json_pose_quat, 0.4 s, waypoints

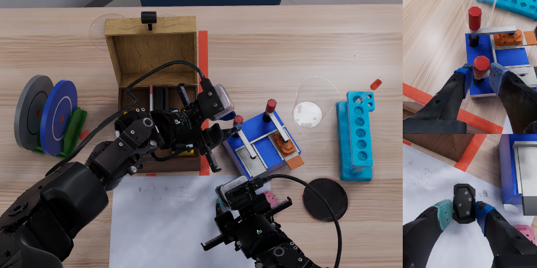R 241 -39 40, 68 35 -64, 46 -89 0, 24. L 362 -54 107, 31 -79 -52, -93 -36 -1, 16. Camera 29 10 901, 36 0 -93, -1 -100 0
{"right": {"position": [0.241, -0.039, 0.040], "rotation": [0.098, -0.881, -0.215, -0.410], "gripper": 0.024}, "left": {"position": [0.362, -0.054, 0.107], "rotation": [0.273, 0.719, -0.494, 0.405], "gripper": 0.016}}

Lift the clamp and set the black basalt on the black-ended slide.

{"right": {"position": [0.266, -0.096, 0.087], "rotation": [0.101, -0.881, -0.215, -0.410], "gripper": 0.013}, "left": {"position": [0.362, -0.053, 0.123], "rotation": [0.278, 0.717, -0.494, 0.406], "gripper": 0.011}}
